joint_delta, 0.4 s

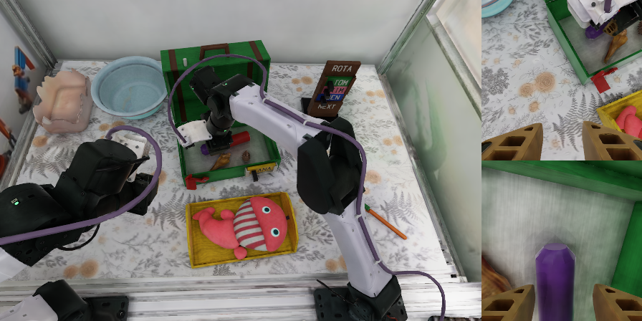R joints 38 138 121 -58 -6 -73, 407 32 53, 13 24 -96, 92 34 20, 40. L joints -40 57 49 -44 -16 -19, 237 163 182, 61 -18 -77, -27 -96 1, 27. Camera -5 1 702, 48 -7 -88, -4 -100 6

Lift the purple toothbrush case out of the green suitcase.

R503516479529503509501 L500500500500500500501
